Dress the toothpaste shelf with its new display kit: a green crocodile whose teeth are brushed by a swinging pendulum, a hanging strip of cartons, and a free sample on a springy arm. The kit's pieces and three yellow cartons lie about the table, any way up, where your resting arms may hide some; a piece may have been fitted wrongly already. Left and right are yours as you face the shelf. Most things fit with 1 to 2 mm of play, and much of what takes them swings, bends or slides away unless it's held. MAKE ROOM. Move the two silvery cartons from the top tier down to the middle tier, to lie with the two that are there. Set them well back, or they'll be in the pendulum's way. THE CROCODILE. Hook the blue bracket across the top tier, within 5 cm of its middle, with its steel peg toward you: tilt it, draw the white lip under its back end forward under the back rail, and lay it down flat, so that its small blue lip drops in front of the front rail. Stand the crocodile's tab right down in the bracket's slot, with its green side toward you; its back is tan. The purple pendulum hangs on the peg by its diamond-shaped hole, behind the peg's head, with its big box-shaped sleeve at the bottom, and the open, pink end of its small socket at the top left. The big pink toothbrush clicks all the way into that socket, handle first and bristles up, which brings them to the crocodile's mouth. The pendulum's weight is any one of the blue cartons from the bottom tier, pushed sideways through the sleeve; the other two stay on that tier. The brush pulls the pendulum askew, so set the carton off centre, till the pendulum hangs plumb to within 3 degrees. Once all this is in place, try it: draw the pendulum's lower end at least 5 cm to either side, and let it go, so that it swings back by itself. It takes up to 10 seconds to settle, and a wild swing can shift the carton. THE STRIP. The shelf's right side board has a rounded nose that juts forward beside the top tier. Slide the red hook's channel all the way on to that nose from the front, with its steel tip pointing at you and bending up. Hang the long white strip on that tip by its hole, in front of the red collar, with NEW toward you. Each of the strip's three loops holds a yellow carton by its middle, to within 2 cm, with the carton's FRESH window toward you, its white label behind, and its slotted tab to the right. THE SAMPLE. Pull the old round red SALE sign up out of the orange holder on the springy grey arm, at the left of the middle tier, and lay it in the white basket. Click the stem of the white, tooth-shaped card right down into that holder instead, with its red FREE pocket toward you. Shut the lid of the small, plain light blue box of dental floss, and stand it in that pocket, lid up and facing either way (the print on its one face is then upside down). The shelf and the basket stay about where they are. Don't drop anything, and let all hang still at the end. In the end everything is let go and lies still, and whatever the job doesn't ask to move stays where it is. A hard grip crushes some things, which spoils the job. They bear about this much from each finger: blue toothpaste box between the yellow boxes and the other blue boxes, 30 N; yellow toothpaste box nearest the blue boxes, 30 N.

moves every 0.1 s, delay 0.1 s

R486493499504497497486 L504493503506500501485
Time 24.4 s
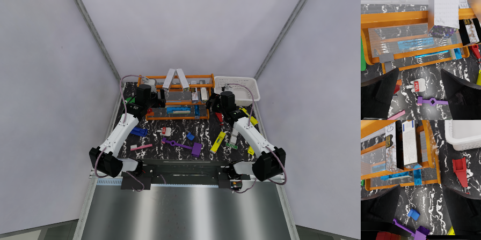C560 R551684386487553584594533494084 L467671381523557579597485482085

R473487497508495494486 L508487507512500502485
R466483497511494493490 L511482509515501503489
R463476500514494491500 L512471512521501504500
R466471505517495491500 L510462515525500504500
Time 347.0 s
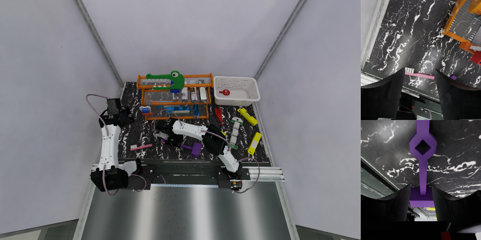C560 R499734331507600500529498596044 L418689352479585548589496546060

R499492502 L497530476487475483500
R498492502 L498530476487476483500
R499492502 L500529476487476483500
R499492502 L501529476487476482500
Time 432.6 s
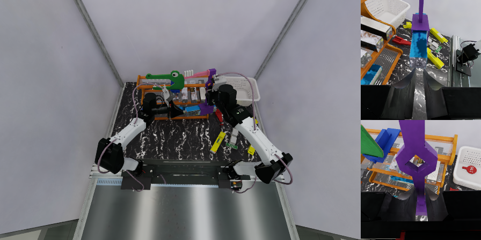C560 R536653382472531591596505528016 L502673363596519522527474407015

R499499502 L500496501
R499499502 L500496501
R499499502 L500496501
R498499502 L500496501
R499499502 L501496500
R499500502 L501497500
R499501501
hold
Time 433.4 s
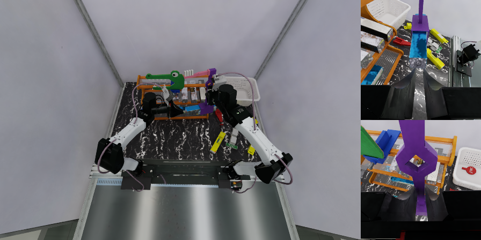C560 R536652382472530591596505528016 L502673363596519522527475407015

R499501501
R499501501
R499501501
R499501501
R499501501
R499502501 L505503501
R499501501 L509506502501501500500
R499502501 L512509504
R499502501 L514512506
R499502501 L520512508500500500500
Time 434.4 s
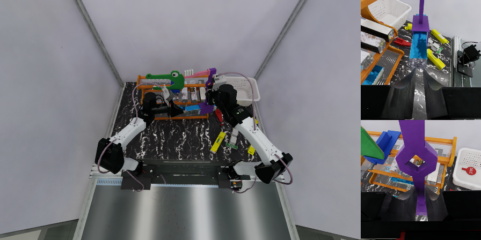C560 R536652383472530591596505528016 L503673364596519523527475407015

R499503501 L523510509
R499503500 L526506509
R499502500 L526503509
R498503500 L525503508
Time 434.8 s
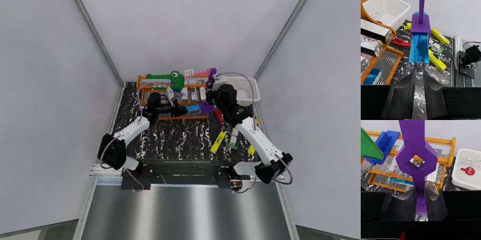C560 R537652383473530591596504527016 L508675365595520522527476407015

R497503500 L523504507
R497503499 L520504505
R496504499 L515505504
R496504499 L514505503
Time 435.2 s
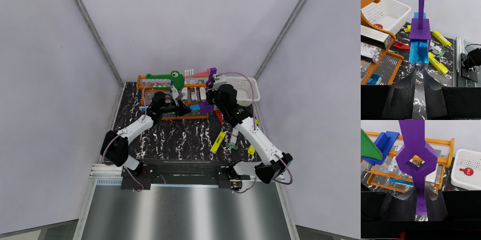C560 R537652383473529592596504527016 L514675366595519523527478406015

R496504499498498501490 L514505503498501498500
R496504499498498501490 L516505503498501499500
R496504499498498502490 L516505503498501499500
R496504499 L515505502
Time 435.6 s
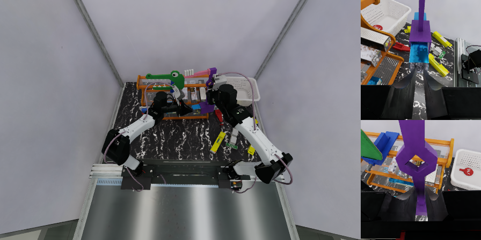C560 R537651383473529592596504527016 L516675367595519523527478406015

R497504499 L512505501497501499500
R496505499 L510506500497501499500
R496505498498498501490 L509506500497501499500
R495505498498498501490 L508506499498501499500
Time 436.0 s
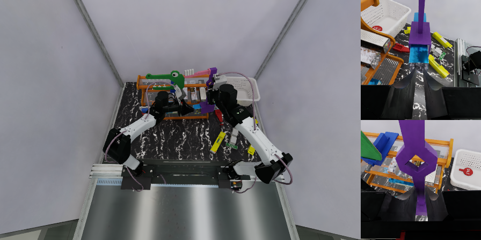C560 R537651383474529592596504527016 L517675368595519523527478406015

R496504498498498501490 L508506499
R496505498498498501490 L508506499
R495505498498498501490 L508506499
R496504498498498501490 L508506499498502499500
R496505498498498501490 L507506499
R495504498498498501490 L504504500
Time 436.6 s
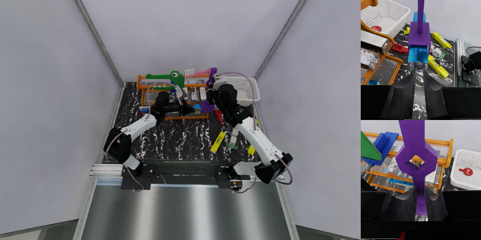C560 R537651383474529592596504527016 L519675368596519523527477406015

R495505498498498501490 L502501500
R496505498498498501490
R496505498498498501490
R495505498498498501490
R495505498498498501490
R496505498498498501490
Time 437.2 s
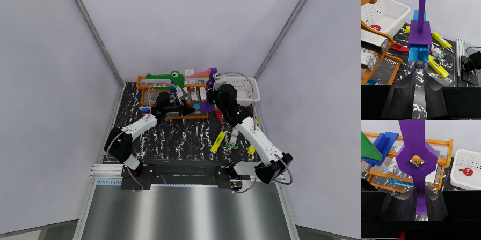C560 R537651383474529592596504527016 L519676368596519522527476407015

R496505498498498501490
R495505498498498501490
R495505498498498501490
R496505498498498501490
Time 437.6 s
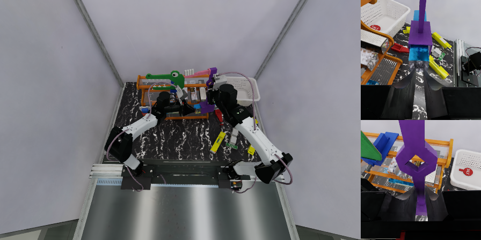C560 R537651383474529592596504527016 L519676368596519522527476407015

R496505498498498501490
R495505498498498501490
R495505498498498501490
R496505498498498501490
R496505498498498501490
R495505498498498501490 L501500499
R495505498498498501490 L502500500
R496505498498498501490 L503500500
R496505498498498501490 L504501501
R496505498498498501490 L503501501
R495505498498498501490
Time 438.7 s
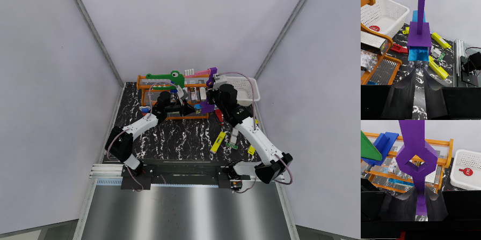C560 R537651383474529592596504527016 L520676368596519522526476406015

R496505498498498501490 L485500499
R496505498498498501490 L469500496499498501500
R496505498498498501490 L470500496
R496505498 L460498492499495502500
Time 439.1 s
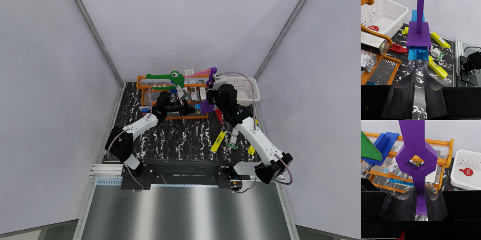C560 R537651383473529592596504527016 L519676368596519521526475406015

R497505498 L456497489498494502500
R497504499 L463503488497495503500
R485511498501503502490 L459505490496491505500
R471517498504507503490 L458508491495488507500
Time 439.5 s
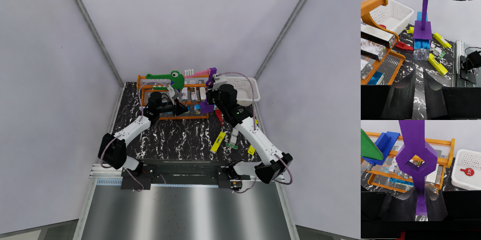C560 R537652383473529592596504527016 L509672366595518527531476408015

R467519498505509504490 L457514491493486508500
R464519498506510504490 L453513493494483509500
R469517504507513504490 L453514495494482509500
R469521505507514503490 L452519495492481510500
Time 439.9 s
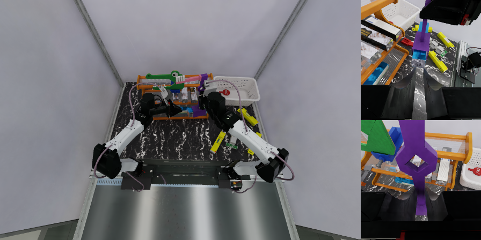C560 R525657380474525593596505526016 L499669363591521536540475412015

R467525502506514502490 L450520496491480510500
R466526500506513501490 L451521495491480510500
R468525500506514502490 L451522494491480510500
R469525500506514502490 L451522493491480510500
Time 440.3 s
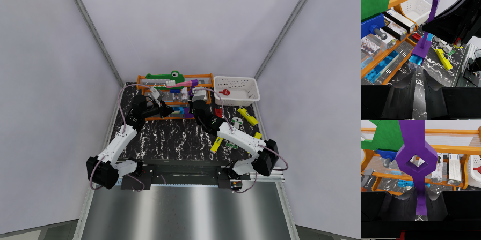C560 R513665379481519596598504519016 L487667362583526550556475421015

R469526500506514502490 L450522493491481511500
R469527498505514501490 L450522493491481511500
R469528497504512500490 L451521493491481511500
R469526497504510500490 L452517492491481510500
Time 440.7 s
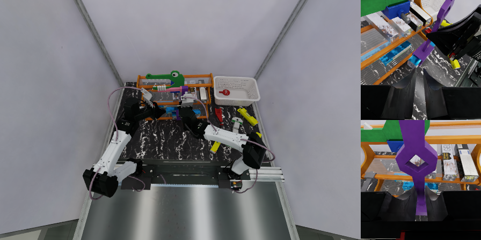C560 R502673378488514598599504511016 L475668361571534562570475433015

R468521498504509500490 L453513492493482510500
R477508500504508501490 L463509494495486508500
R485499506504507502490 L460507493495485508500
R495494512503507501490 L456506492495483509500
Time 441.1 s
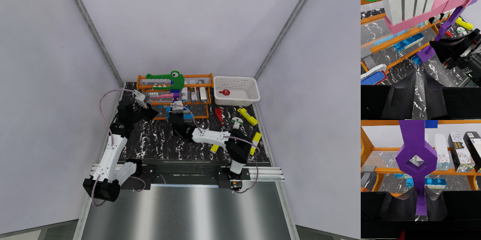C560 R492683377493512599600501507016 L464669359559541569581476446015

R498493514503507501490 L456506492495483509500
R498496515502505499490 L453504490495482509500
R501500518500504497490 L451505489494481510500
R502500517500504496490 L454506490494483509500
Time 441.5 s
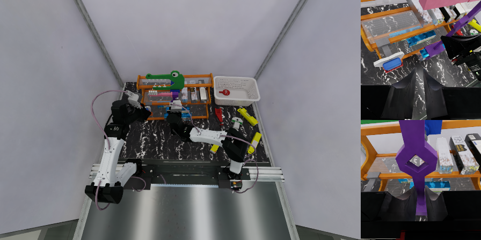C560 R490682380495509599600506505016 L454668358545546576589479460015

R501499519500503496490 L452507489494482509500
R499500518499502496490 L451507487493482509500
R498501516499501496490 L456507487494484509500
R497502511499500496490 L455505487494483509500
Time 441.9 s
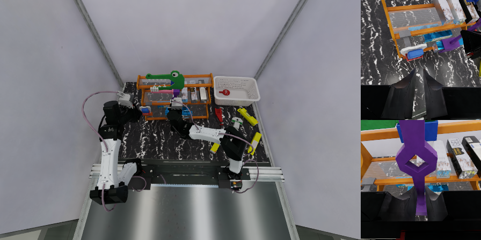C560 R492681385498508600600506501016 L441668357528552581596483477015

R497503506499500496490 L454505486493483509500
R496503504499500496490 L457505487494484509500
R496503503499500496490 L454504487493483509500
R496503503499500496490 L457507488493484508500
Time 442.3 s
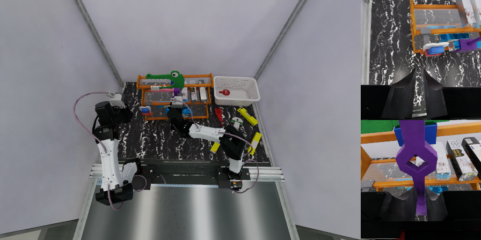C560 R492681386498508600600506501016 L429666355512555583599489493015

R496502503499500496490 L457507488492484508500
R496502503499500496490 L469507489494488506500
R497502503499500496490 L474507489494490506500
R497502503499500496490 L477507490494491505500
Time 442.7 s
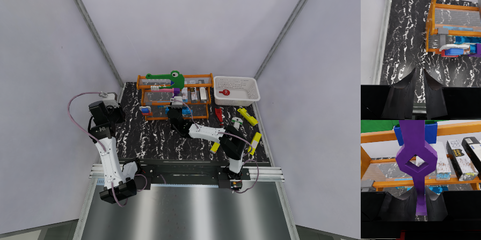C560 R492681386498508600600506501016 L420666354498558581600494507015

R496502503499500496490 L476505489495491505500
R496502503499500496490 L477505490495491505500
R497502503499500496490 L480506491495493504500
R497502503499500496490 L483505491495493504500
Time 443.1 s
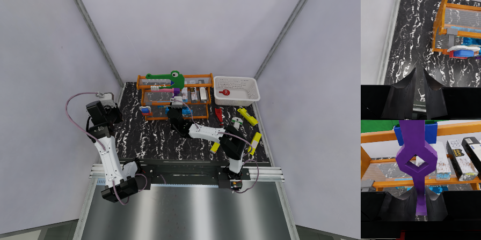C560 R492681386498508600600506501016 L415666353491559580599497514015

R496502503499500496490 L483505491496494504500
R496502503499500496490 L484504491496494504500
R497502503499500496490 L483505491496494504500
R497502503499500496490 L487505492496495503500
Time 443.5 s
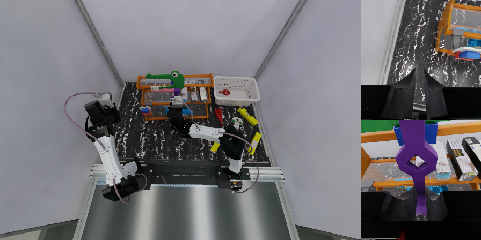C560 R492681386498508600600506501016 L412666353487560579598498518015

R497502503499500496490 L490505492496496503500
R496502503499500496490 L492505492497497502500
R496502503499500496490 L493504492497497502500
R497502502499500497490 L493504493497498502500
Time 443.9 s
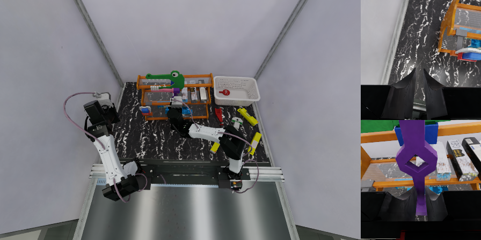C560 R492681386498508600600506501016 L411666353485561578598499520015

R498502502499500497490 L494504493497498502500
R498502501499500497490 L494504493497498502500
R499502501499500497490 L494505493497498502500
R498502501499500497490 L494505493497498502500
R499503501499500497490 L494505493497498502500
R499502502499500497490 L495505493497498502500
R499502502499500497490 L494505493497498502500
R499502501499500497490 L495504493497498502500
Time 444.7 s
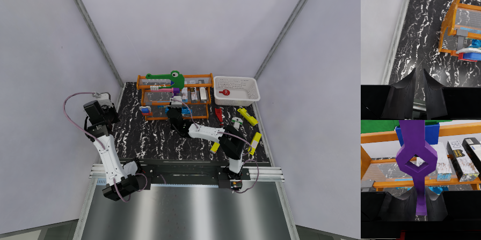C560 R491681387498508600600505501016 L410666352484561578598500520015

R499502501499500497490 L496504494497498501500
R499502502499500497490 L496504494498498501500
R499502502499500497490 L496504494
R499502501499500497490 L496503495
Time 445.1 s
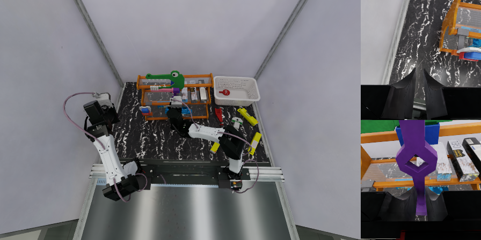C560 R491681387498508600600505501016 L410666352484561577598500521015

R499502501499500497490 L496503495
R499502502499500497490 L497503495
R499502501499500497490 L497503495
R499502502499500497490 L497503495
R499503502499500497490 L497503495
R499502501499500497490 L497503495
R499502501499500497490 L497503495
R499502501499500497490 L498503496
R499502502499500497490 L499503497
R499502502499500497490 L500502498
R499502501499500497490 L500503498
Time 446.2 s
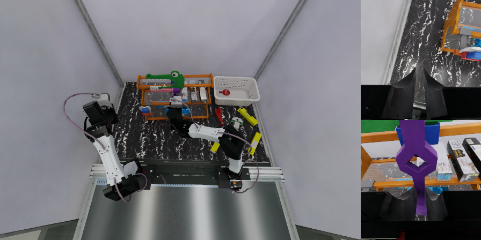C560 R491681387498508600600505501016 L409666351482561577598501522015

R499502501499500497490 L500503498
R499502501499500497490 L500503498
R499502501499500497490 L500503498
R499502501499500497490 L500503498
R499502501 L500503499
R499503501 L501503499
R500504501 L500504500
R500504500 L500504500
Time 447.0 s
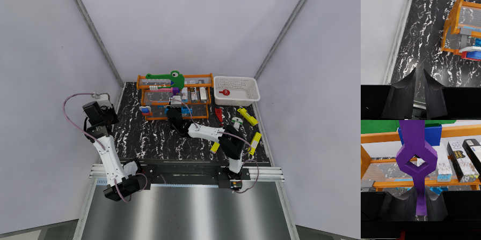C560 R491681387498508600600504502016 L409666351482561577598501522015

R500503500 L501504500
L501503500
L500503500
L501504500
R501501502 L501503500
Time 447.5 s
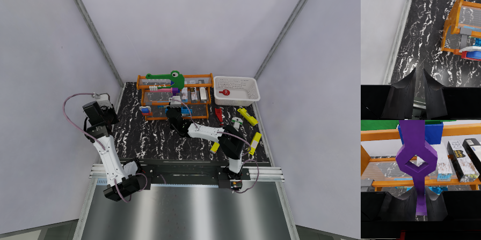C560 R491681387498509600600503502016 L409666351482561577598501522015

R502502504499501499490 L500503500
R502502506499502499490 L501503500
R502502508 L501503500
R502501507 L500503500
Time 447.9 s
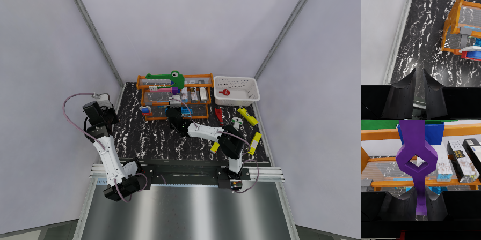C560 R491682388499510600600502501016 L409666351482561577598501522015

R502501505 L500503500
R502500503 L500503500
R501500502 L500503500
R500500503 L500503500
